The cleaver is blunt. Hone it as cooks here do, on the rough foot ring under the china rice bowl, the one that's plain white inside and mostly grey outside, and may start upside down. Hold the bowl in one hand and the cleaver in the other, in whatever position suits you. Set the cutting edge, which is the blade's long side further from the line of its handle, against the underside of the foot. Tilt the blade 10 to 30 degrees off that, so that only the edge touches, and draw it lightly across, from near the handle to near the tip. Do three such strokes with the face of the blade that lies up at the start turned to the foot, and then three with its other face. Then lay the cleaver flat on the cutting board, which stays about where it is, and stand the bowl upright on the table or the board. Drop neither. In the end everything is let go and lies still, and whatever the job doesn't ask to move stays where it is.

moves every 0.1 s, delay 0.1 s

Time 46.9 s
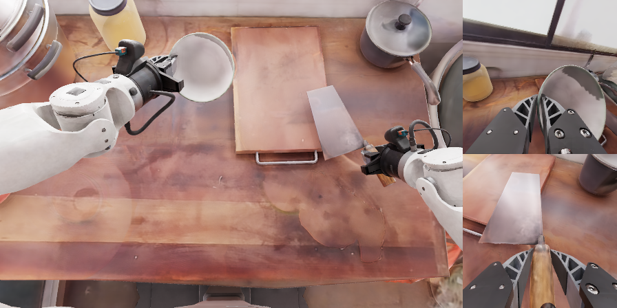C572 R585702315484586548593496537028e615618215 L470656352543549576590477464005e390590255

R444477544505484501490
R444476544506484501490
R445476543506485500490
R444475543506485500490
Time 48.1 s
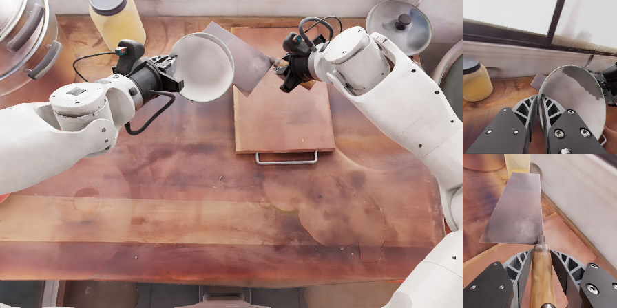C572 R528682365459578546556482581028e594623268 L470656352543549576590477464005e390590255

R454473526506489501490
R462471516505492501490
R474472505503494501490
R484474498502496500490
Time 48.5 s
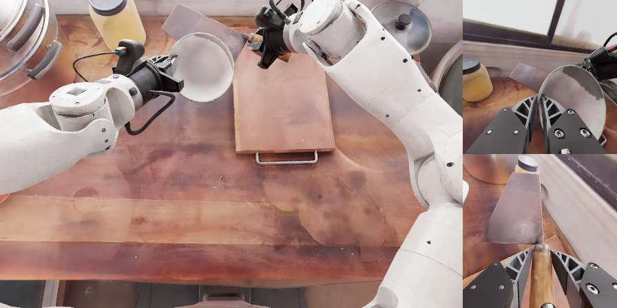C572 R513673375452575545545476586028e582620277 L470656352543549576590477464005e390590255

R492480496
R494483495
R497488497
R498490500
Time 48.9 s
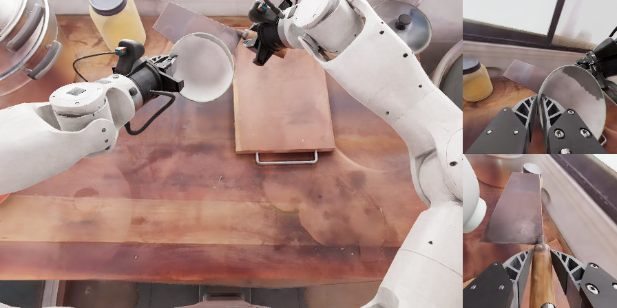C572 R510669373452576545542475587028e581617278 L470656352543549576590477464005e390590255

R497492500
R497492501
R497492501
R498495501
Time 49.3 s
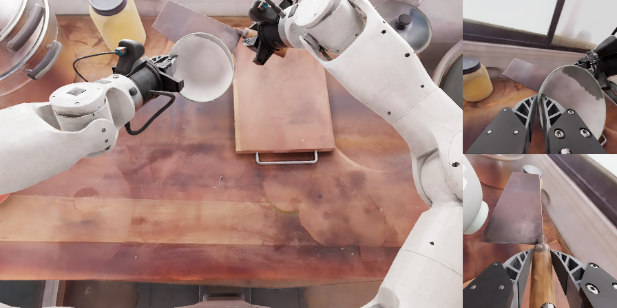C572 R510667373452575545542475587028e582617278 L470656352543549576590477464005e390590255

R499497500
hold
hold
hold
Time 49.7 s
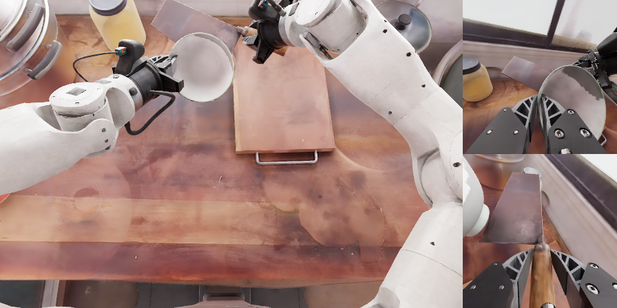C572 R510667373452575545542475587028e582617277 L470656352543549576590477464005e390590255

hold
R498496494500499502490
R496493488499497503490
R501496490
R507500494
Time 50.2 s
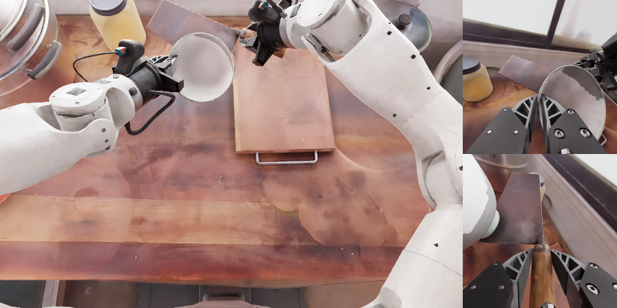C572 R509665371449574544541476588028e584617276 L470656352543549576590477464005e390590255

R513503492500499501490
R519505489
R527508485
R531510483499500501490
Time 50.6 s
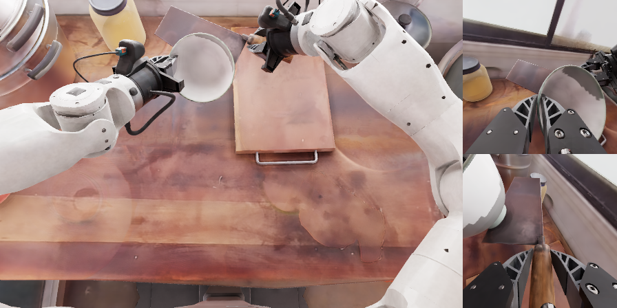C572 R514665367447573543540476589028e589617272 L470656352543549576590477463005e390590255

R533511482
R535512481
R535511481500500501490
R535511482
